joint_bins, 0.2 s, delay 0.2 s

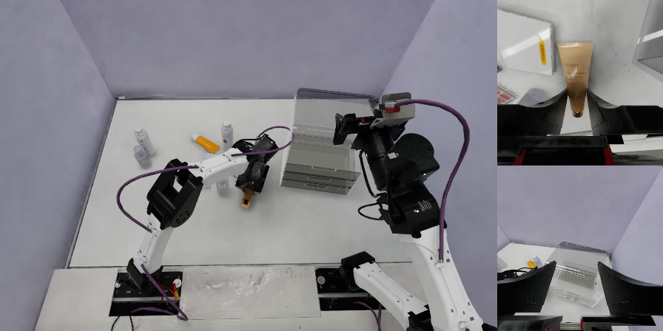R joints 19 47 68 -17 12 -3, 286 -248 439, 99 9 7, 9 -99 5, 86. L joints -47 124 95 -47 -7 -26, 308 -9 21, 25 -9 -96, -33 -94 0, 39. Camera -156 15 940, 52 -2 -85, -2 -100 1

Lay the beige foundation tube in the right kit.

128 128 128 128 128 128 255 129 128 127 129 128 129 0
